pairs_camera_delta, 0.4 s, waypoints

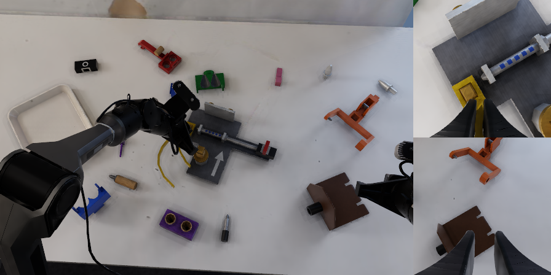R 327 78 650, 13 -20 97, 98 14 -10, 17. L -51 -19 918, 37 12 92, 61 72 -33, 7. Camera 873, -2 -43 -90

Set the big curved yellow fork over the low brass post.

R: rotation rx=-0.1 ry=+0.0 rz=+0.0 grip=-1 | L: position x=-1 y=+4 z=+8 rotation rx=-0.2 ry=-0.5 rz=+0.0 grip=-7
